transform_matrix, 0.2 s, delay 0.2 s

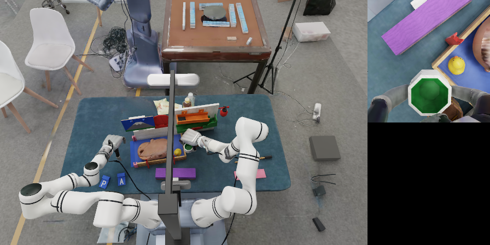R 364 -67 176, -14 11 -98, 62 79 0, 48, tips 0 90 131, -12 132 153, -15 79 83, -30 81 74, -49 81 77. L 344 300 200, -11 -35 -93, 99 -6 -9, 96, tips 10 69 142, 23 154 147, 27 71 84, 38 80 72, 51 86 60. Camera -151 -24 1290, 52 -2 -85, -4 -100 0
right matrix: -0.773 0.619 -0.138 0.364 0.610 0.785 0.108 -0.067 0.175 -0.001 -0.985 0.176; gripper: 0.048; thumb: 0.000 0.090 0.131; index: -0.012 0.132 0.153; middle: -0.015 0.079 0.083; ring: -0.030 0.081 0.074; little: -0.049 0.081 0.077
left matrix: 0.026 0.994 -0.110 0.344 0.935 -0.063 -0.350 0.300 -0.355 -0.093 -0.930 0.200; gripper: 0.096; thumb: 0.010 0.069 0.142; index: 0.023 0.154 0.147; middle: 0.027 0.071 0.084; ring: 0.038 0.080 0.072; little: 0.051 0.086 0.060

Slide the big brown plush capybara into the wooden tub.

right matrix: -0.796 0.589 -0.141 0.375 0.579 0.808 0.104 -0.026 0.175 0.002 -0.985 0.175; gripper: 0.000
left matrix: 0.026 0.994 -0.108 0.345 0.935 -0.063 -0.349 0.300 -0.354 -0.092 -0.931 0.200; gripper: 0.102; thumb: 0.010 0.070 0.142; index: 0.023 0.153 0.147
